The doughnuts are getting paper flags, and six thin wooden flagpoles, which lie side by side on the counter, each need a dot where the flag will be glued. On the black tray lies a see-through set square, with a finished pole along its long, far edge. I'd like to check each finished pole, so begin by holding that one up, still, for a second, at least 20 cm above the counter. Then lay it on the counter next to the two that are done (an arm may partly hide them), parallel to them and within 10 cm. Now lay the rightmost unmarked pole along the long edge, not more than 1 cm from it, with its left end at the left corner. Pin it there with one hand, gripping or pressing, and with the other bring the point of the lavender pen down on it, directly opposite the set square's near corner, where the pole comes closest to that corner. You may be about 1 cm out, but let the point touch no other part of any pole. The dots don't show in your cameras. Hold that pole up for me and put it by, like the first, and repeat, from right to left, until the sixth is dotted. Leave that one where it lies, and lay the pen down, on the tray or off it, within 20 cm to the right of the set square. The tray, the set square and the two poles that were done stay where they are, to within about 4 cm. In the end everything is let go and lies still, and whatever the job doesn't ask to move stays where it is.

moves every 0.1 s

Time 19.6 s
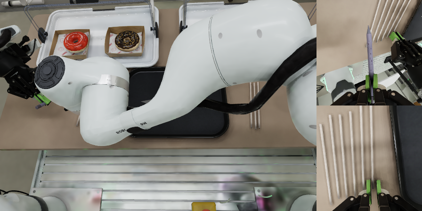C564 R444675327503598517599499485014e554572294 L407648327550573454586454520009e381541253

R500505500
R500504500
R500503500
R500504500
R500504500
R500504500
R500504500
R500504500
R500504500
R500504500
R500504500
R500504500
R500504500
R500504500
R500504500
R500504500
R500504500
R500502500
R500501500
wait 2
R500501500500500500486
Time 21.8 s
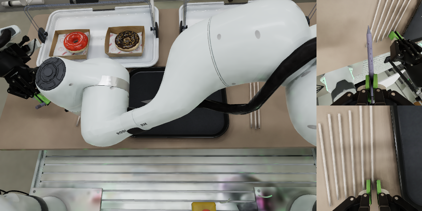C564 R444676327503598517599500485012e554572295 L407648327550573454586454520009e381541253

R500501500500500500486
R500501500500500500489
hold
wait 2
R502486501500497500497
R505470502500495500497
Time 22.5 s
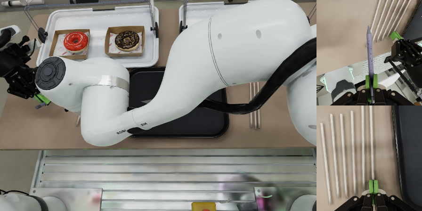C564 R444674327502598518599500487004e556570294 L407648327550573454586454520009e381541253

R519464506500482500497
R532471508499471500497
R540489512499468501497
R541495513499468500497
R540497510499468500497
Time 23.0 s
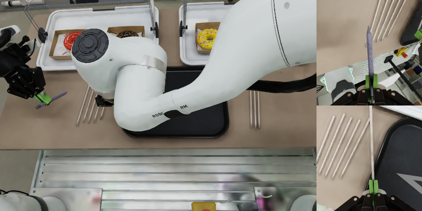C564 R460665333493598516591499541004e572557292 L407648327550573454586454520009e381541253

R539496510499468500497
R540498512499468500497
R540499510499468500497
R539497510499468501497
R540497511500468500497
